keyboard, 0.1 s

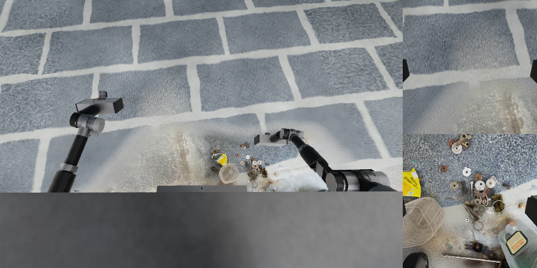R 370 1101 361, -1 99 15, 100 2 -6, 82. L -419 779 481, -2 70 71, 100 -1 3, 82. Base. Camera 1479, 0 93 36, 100 0 0

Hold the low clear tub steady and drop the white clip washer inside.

R> a2 f3 s5 k1 x1
